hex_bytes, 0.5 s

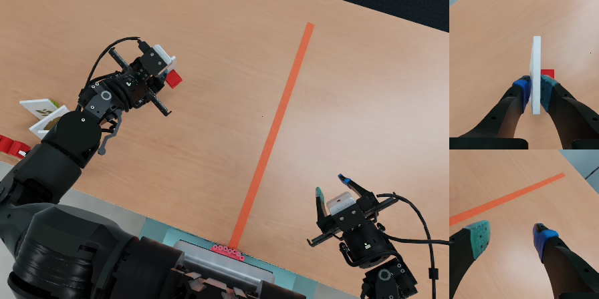R 195 723 141, -30 41 86, 83 -33 44, 38. L -134 766 399, 41 62 67, 66 30 -69, 5. Camera 915, 0 96 28, 100 0 0

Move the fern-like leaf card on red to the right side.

8AE7959AF9CF9435079789F2B0B7A579E9CCB28FFF
